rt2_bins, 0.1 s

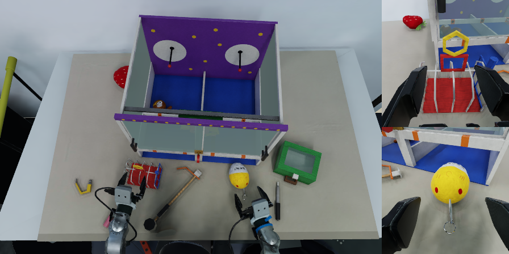R 234 -199 60, 91 26 -31, 28 -96 2, 82. L 288 190 112, 96 -19 -22, -20 -98 0, 60. Camera 75 -10 1044, 39 1 -92, -2 -100 -1

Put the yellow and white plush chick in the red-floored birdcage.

0 128 131 128 131 126 116 0 125 122 127 125 121 115 99
